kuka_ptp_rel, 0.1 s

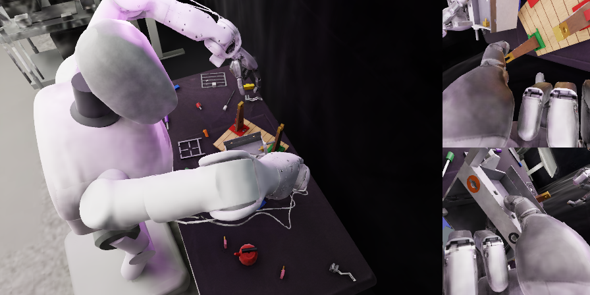R joints 135 -23 -76 88 35 32 -20, 412 -112 203, -48 83 -30, -16 26 95, 24, tips -49 -78 195, -47 -111 196, -27 -77 97, -7 -80 91, 11 -88 81. L joints 135 -35 -54 85 -12 15 -17, 522 136 274, -25 -55 -80, 82 32 -48, 67, tips -57 57 197, -57 136 197, -27 77 97, -6 80 92, 12 87 83. Camera 120 -559 1063, 22 52 -83, 92 -40 -1

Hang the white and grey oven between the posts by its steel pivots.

R: PTP_REL {A1 0.86, A2 -0.79, A3 0.11, A4 3.47, A5 4.42, A6 -4.42, A7 0.81}
R: GRIP(0.0)
L: GRIP(69.6)
